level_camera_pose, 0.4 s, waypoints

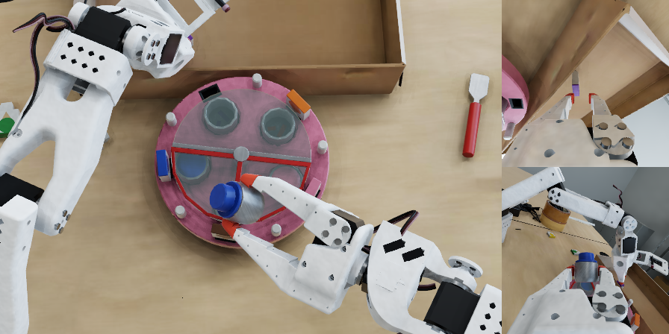R 2 582 234, -87 10 48, 38 -47 80, 28. L -66 645 429, 22 82 53, -63 -29 72, 17. Camera 700, 1 91 42, 100 -1 0
R500645309413510548538453580028 L483661357522582553437471572017

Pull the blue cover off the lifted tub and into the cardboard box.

R500646309413510548538453580017 L484652350526576559431473567032
